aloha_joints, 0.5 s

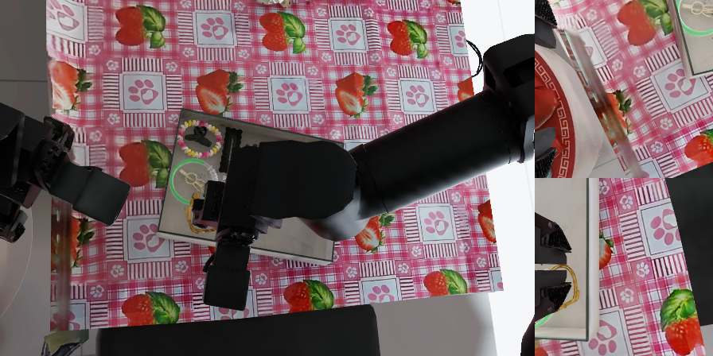R joints -78 -1 123 -98 9 28 58, 261 89 62, 0 -1 -100, 22 98 -1, 6. L joints -71 77 -107 -120 -15 22 -57, 312 336 104, 0 0 -100, -89 45 0, 82. Camera 154 212 858, 21 -25 -95, -8 -97 23
[-1.233, 1.338, -1.866, -2.090, -0.255, 0.383, -0.990, 1.00, -1.362, -0.015, 2.139, -1.707, 0.151, 0.481, 1.009, 0.08]

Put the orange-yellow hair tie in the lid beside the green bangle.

[-1.233, 1.338, -1.866, -2.090, -0.255, 0.383, -0.990, 1.00, -1.295, -0.012, 2.067, -1.612, 0.279, 0.311, 1.090, 0.00]
